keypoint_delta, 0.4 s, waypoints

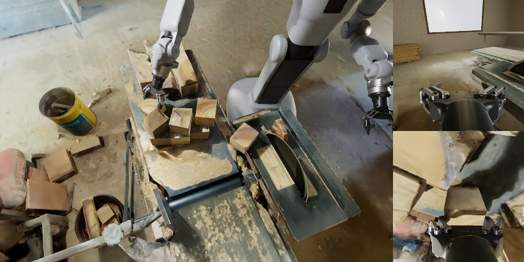R -219 867 565, -33 87 -37, 74 0 -67, 83. L 774 804 381, -13 27 -95, -99 3 14, 102. Camera 918, 0 89 45, 100 0 0

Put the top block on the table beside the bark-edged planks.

R500503501512499490489500510
